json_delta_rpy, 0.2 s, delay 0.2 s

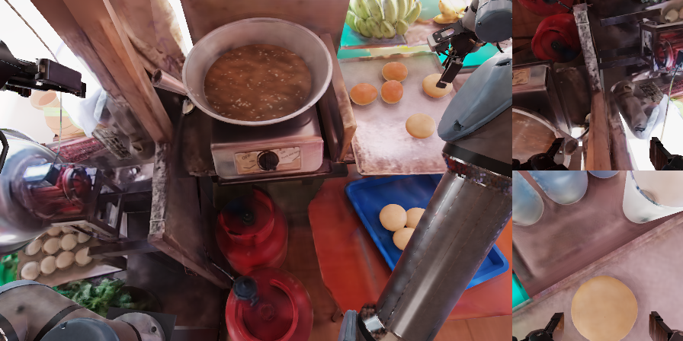R 785 -442 171, 0 0 -100, -94 35 0, 87. L 377 372 498, 46 1 -89, -3 100 0, 88. Camera 80 -1 842, 46 10 -88, 11 -99 -5

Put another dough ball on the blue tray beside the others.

{"right": {"position": {"x": -0.2, "y": 0.1, "z": -1.8}, "rotation": {"roll": 0.0, "pitch": 0.0, "yaw": 0.4}, "grip": 0.73}}
